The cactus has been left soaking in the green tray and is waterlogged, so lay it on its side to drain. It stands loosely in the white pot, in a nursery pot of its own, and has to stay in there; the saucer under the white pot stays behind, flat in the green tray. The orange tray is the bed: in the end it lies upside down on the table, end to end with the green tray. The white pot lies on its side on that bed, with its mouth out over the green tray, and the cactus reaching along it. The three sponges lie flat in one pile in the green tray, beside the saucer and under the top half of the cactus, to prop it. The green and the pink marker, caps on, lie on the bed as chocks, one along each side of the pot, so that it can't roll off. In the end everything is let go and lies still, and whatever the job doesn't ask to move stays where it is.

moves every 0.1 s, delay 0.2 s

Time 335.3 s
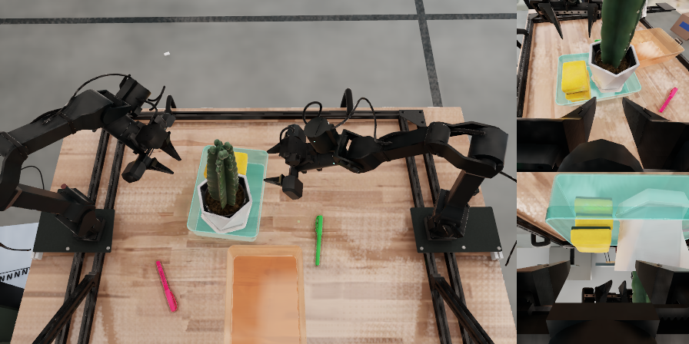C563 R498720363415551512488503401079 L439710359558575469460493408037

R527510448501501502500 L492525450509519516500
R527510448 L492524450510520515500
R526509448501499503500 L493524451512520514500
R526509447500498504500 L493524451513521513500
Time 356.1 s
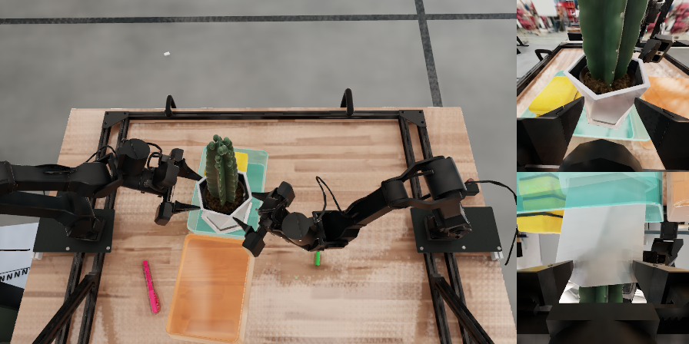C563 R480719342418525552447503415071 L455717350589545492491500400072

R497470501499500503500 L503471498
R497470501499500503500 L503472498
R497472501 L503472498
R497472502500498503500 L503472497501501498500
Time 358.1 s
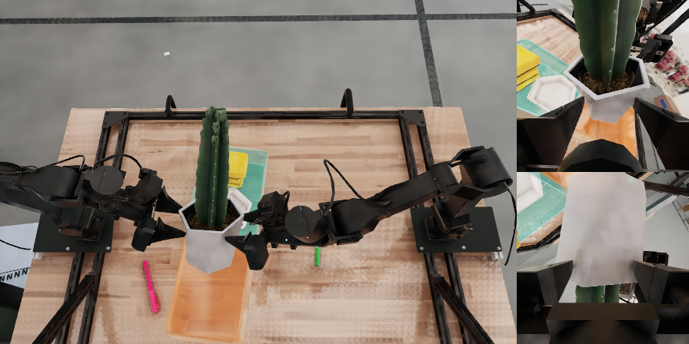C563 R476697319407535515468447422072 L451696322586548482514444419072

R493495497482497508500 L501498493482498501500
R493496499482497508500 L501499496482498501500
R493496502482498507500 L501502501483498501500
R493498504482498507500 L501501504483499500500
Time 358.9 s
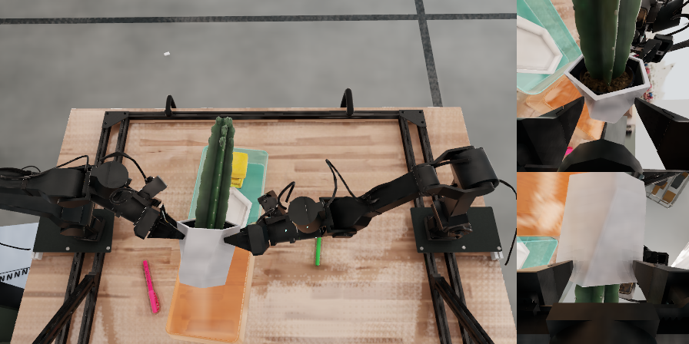C563 R475704318404527494478412458072 L449702320582542462524413457072

R495500516483500506500 L505505515485500499500
R496501516484500506500 L505507516486500498500
R496503514486500505500 L505508514488500499500
R497503511488500504500 L505507511489500499500
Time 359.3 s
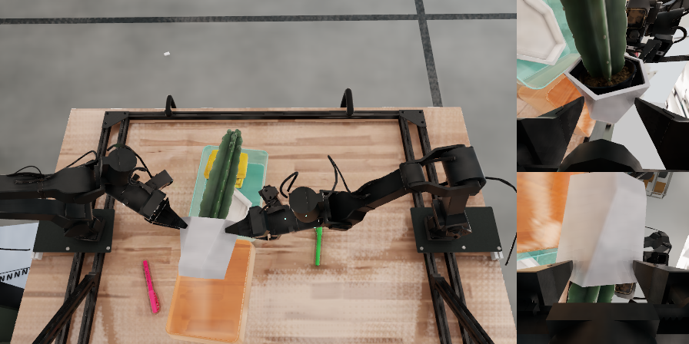C563 R475709322403523488479404481072 L449707325582533453526406479073

R497501509491500504500 L505506509492500499500
R497501507493500503500 L505505507494500498500
R497498505496500503500 L504501506497499498500
R497495505497501503500 L503499505498499498500
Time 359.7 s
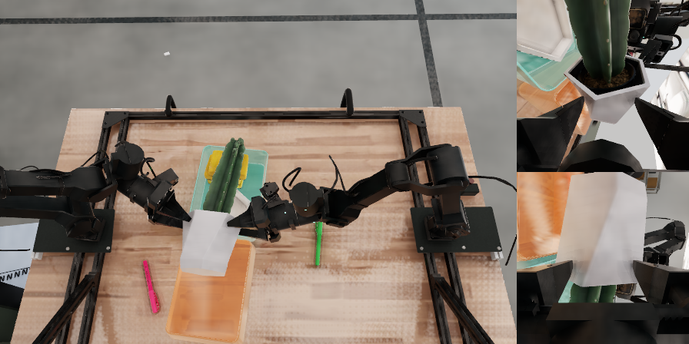C563 R475714325403520485480402494072 L450712328581527448527404493073

R500500500500500500500 L500500500500500500500
R500500500500500500500 L500500500500500500500
R500506501 L499504499
R500505500 L499503500
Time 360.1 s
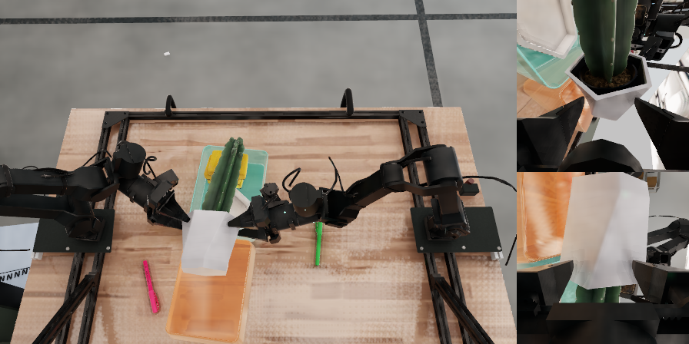C563 R475714326403519485481402496070 L449712328580527447528404494072

R500503500 L499502500
R500503500
R502504500 L499502501
R503505501 L498503502
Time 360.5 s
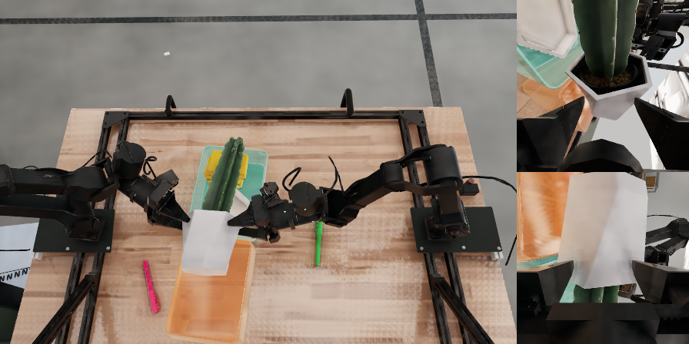C563 R475714326403519485481402496070 L448713328580527446529404494072

R504505501 L497503502
R504504501 L497503501
R505502501 L495502503
R506500501 L494500504
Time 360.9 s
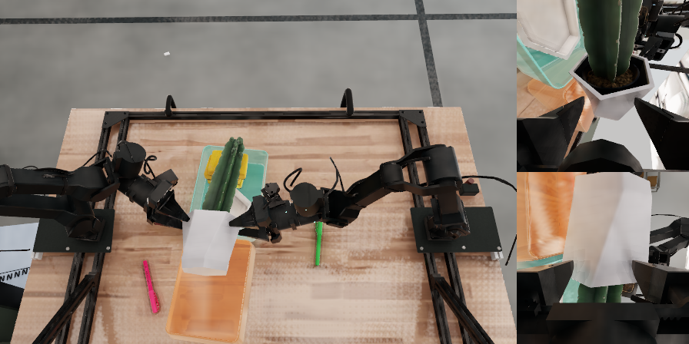C563 R476716326403521485480402496070 L448714328580528447530405494072

R508500502 L493500504
R508499501 L494500504
R508499501 L494499504
R506499501 L495499503
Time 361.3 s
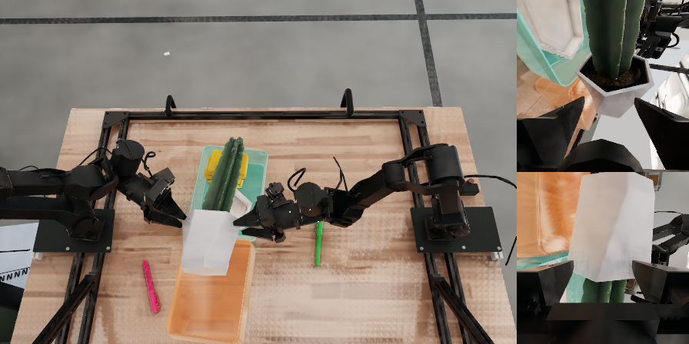C563 R479717327403521485479402496070 L445714330580528447530405494072

R505500500 L496499502
R505500501 L495500502
R505499500 L496499503
R505499500 L496500503
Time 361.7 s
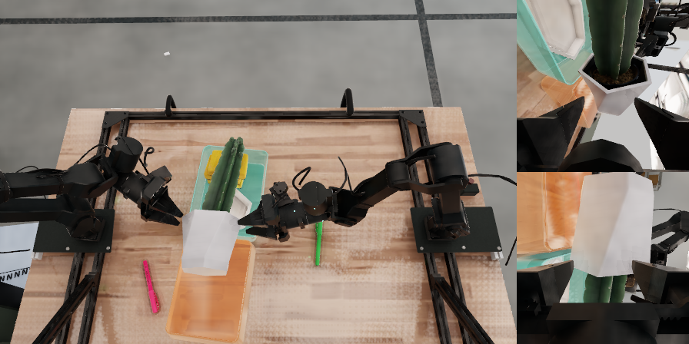C563 R481717327403521485479402496070 L443714331580528447530405494072

R503500500 L498499501
hold
hold
hold
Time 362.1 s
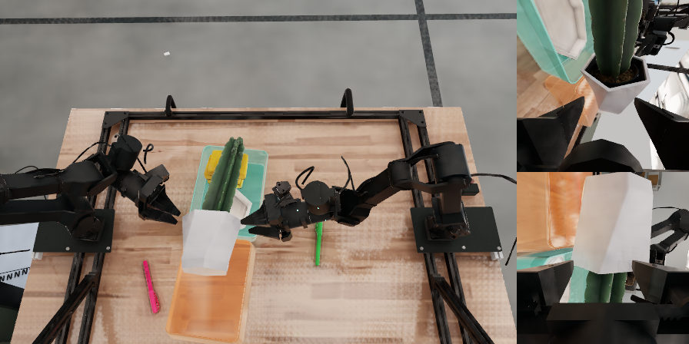C563 R482717327403521485479402496070 L442714332580528447530405494072

hold
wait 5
R513494495500500495461 L491494493499500506461
R525488489500501490461 L482488487497500511461
R529500488499502480474 L479502484494498523474
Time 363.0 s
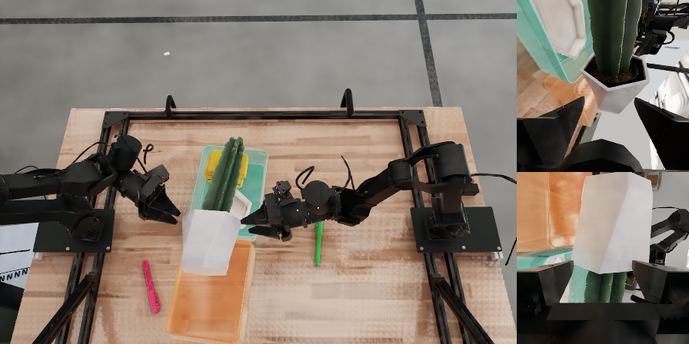C563 R484715327404522485478403496057 L442712331580529447530405493059

R527515491499504472494 L481517485492496531492
R527520492500505469500 L482525486493494535500
R528520492501506470500 L481525487495493535500
R528520493502507470500 L481526487498492534500
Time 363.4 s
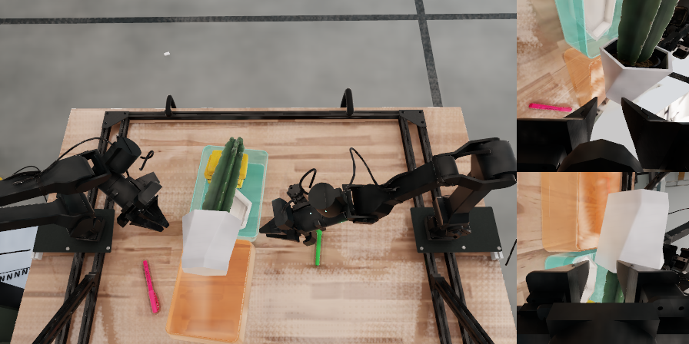C563 R496719323417554489446416498032 L433717325566553446564424504033

R529522493502508470500 L481526486500491534500
R529520493504508471500 L481525486502488533500
R529522493505509471500 L481525486505487532500
R530522492507509471500 L480526487509486530500
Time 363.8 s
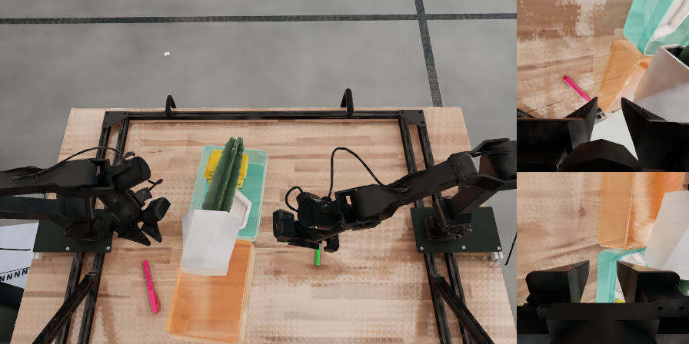C563 R508726320445583499417445502032 L425727319540578452591461514033

R530521492508510471500 L480526487511486528500
R530520493510509472500 L484521489511488522500
R530520493511510473500 L488516492509491516500
R524515494510507479500 L494508496505496507500
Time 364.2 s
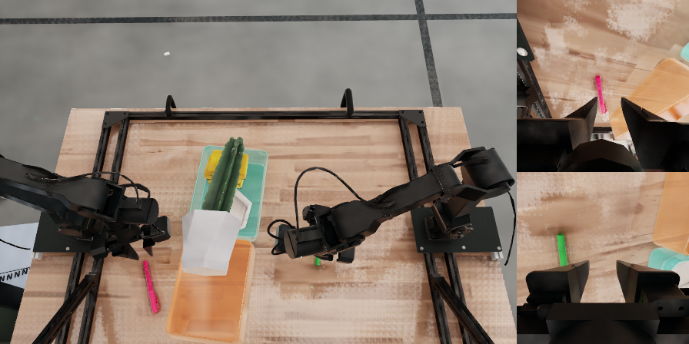C563 R520734317482597515402481510032 L417736313514594470596495529033

R518511496508505484500 L498503499502498502500
R508506498504503492500
R503502499501501498500
hold
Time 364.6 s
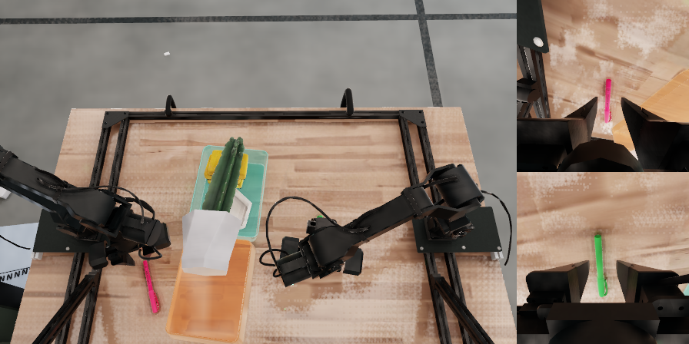C563 R528739315507596526401502516032 L416738312509596474595500532033

hold
hold
hold
hold
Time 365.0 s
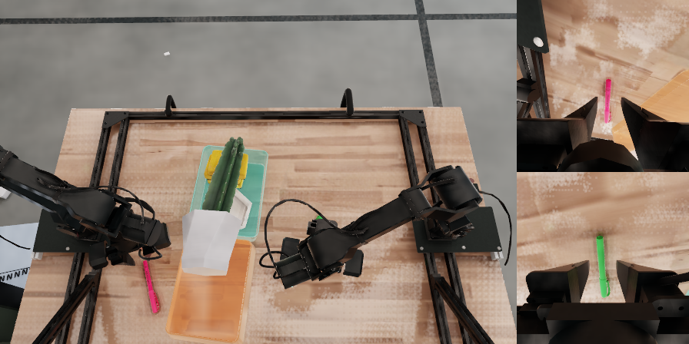C563 R527739315505596526401501517032 L416738312509596474595500532033

R501514503501497500500 L501514496499500500493
R502528506501494499500 L501528493500499500493
R502527506500496499500 L501527493
R501518505 L501518495
R501507502500500500468 L501508499500500501474
R500503500500500500468 L499503500500500501474
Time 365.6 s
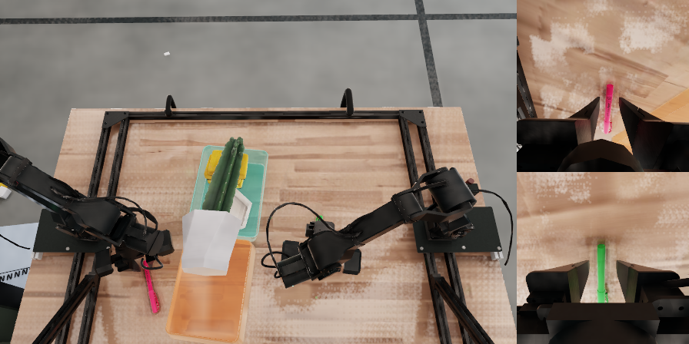C563 R528748317505596527401502512032 L417747310510596474594499533027

R500501500500500500481 L500500500500500500486
R499500500500500500491 L499500500500500500492
R500500500500500500491 L499500500500500500492
R500500500500500501491 L499501500500500500492
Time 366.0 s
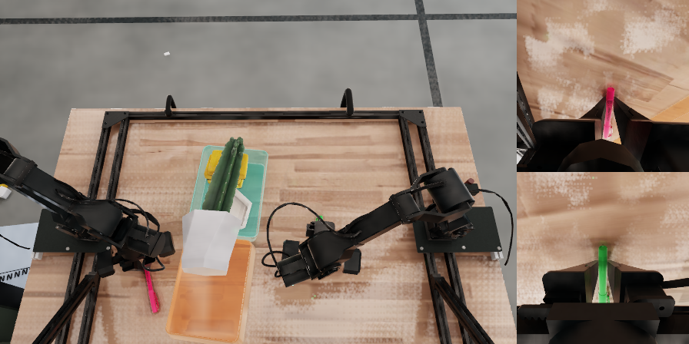C563 R528749317505596527401502512010 L417748310509596475594499533010

R500478500 L500481500501503500492
R499454500 L501460499502506499492
R480457490502500508491 L504457498506517495492
R462473481503500516491 L507466497509527492492
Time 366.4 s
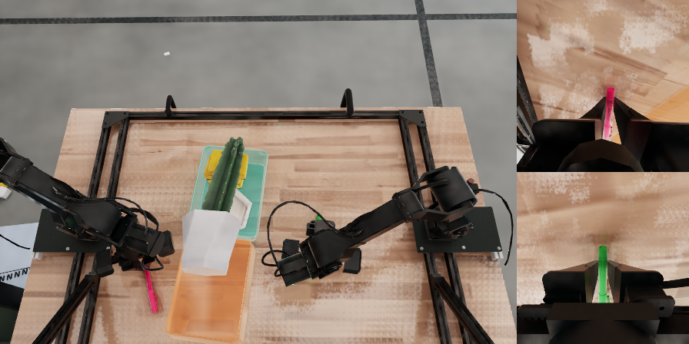C563 R528740317504596527401501512010 L417741310508597475596499529010

R450484476503500521491 L510474495513537489492
R448484475503500521491 L510478495514542488492
R447486475503500521491 L510482495516544488492
R447485474503500522491 L511484495516544489492
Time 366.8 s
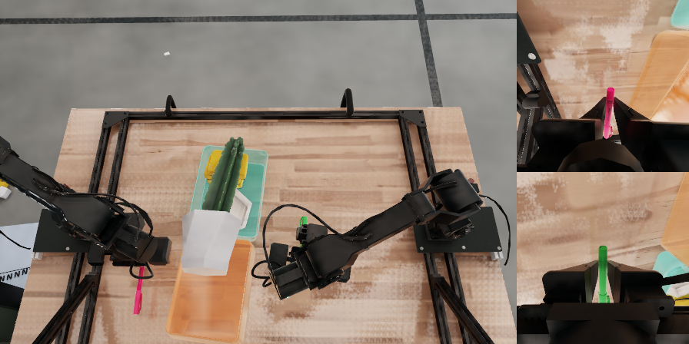C563 R511732309481593531403477510010 L420729308513598485597485482010

R448485475502500522491 L512487494517544490492
R448485475501501521491 L511489495518544491492
R459488479501501517491 L511492495519543492492
R469491485501501513491 L511495495520543493492
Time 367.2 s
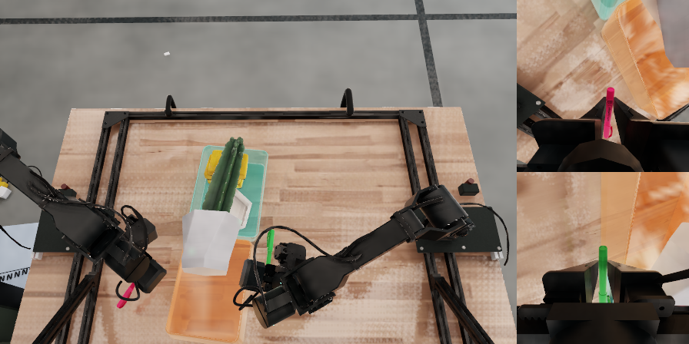C563 R489727298455582534414449509010 L425724306521598498565484425010

R485496492500500507491 L511499494521543494492
R495498498 L512500494522543495492
L512501494523542497492
L512502494523542498492
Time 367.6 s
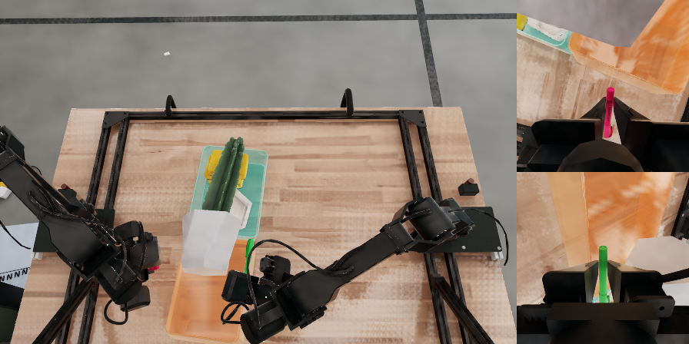C563 R482726295446576535421440509010 L429723303531595509509507401010

L512501494524541498492
L511501494526541499492
L511501494528540500492
L512501494528539500492
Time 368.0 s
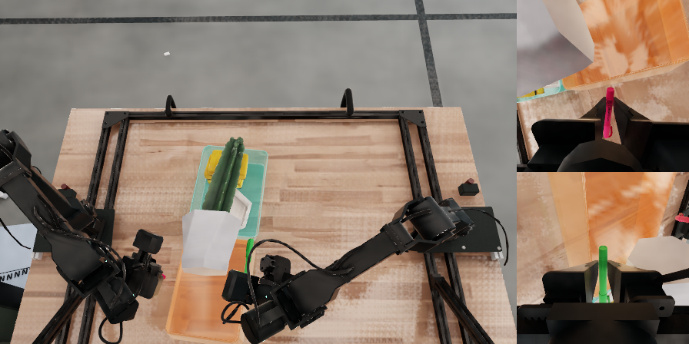C563 R482725295446576535421440509010 L434724301541589519454539420010

L512501493528539500492
L512501493529538501492
L509501495524530501492
L507501496517523501492
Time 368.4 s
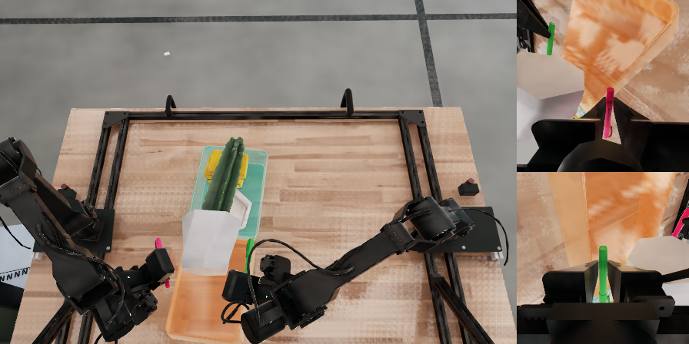C563 R482725295446576535421440509010 L438725298553580527423559475010

L503500498508511500492
L501500499503504500492
hold
hold
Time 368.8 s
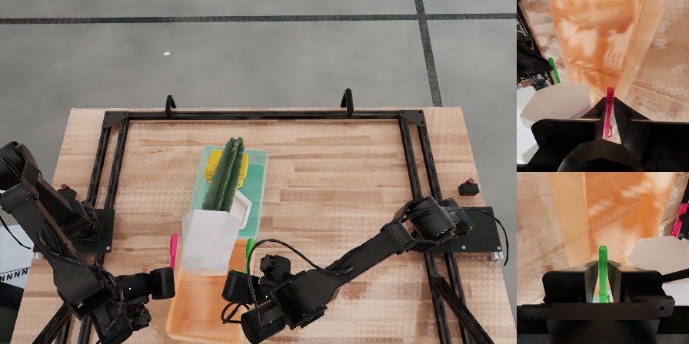C563 R482725295446576535421440509010 L440725297558577527420560500010

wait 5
R492506502 L508506500
R485509503 L515510500
R485512503 L516510501
R487508502 L513507501
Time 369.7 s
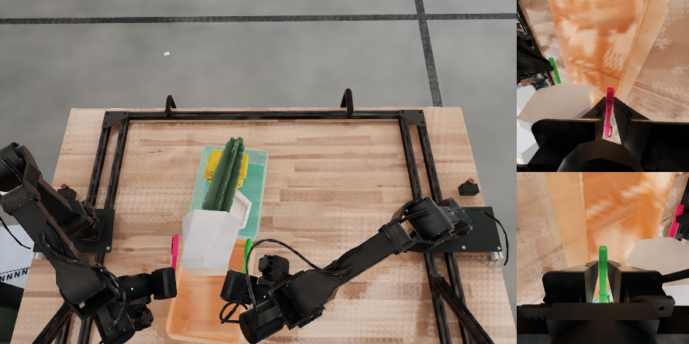C563 R479727295445576534421439509010 L443727297558577527420560500010

R489504501 L511505501
R490503501 L509504500
R495503501 L505501500
R496502500 L504501500
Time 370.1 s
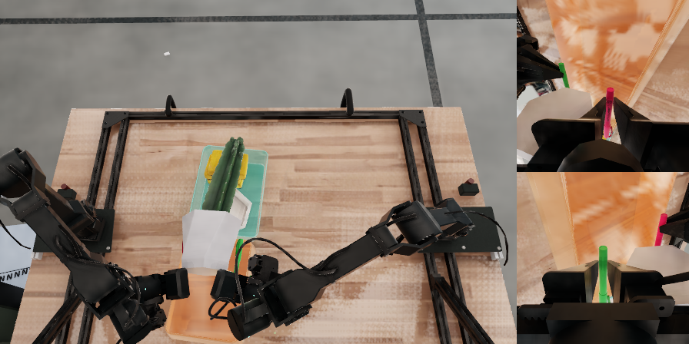C563 R474729296445576534421439509010 L447730297558577527420560500010

R495500500 L505500500
R494501501 L506500500
R495501501 L505501500
R496501500 L505501500
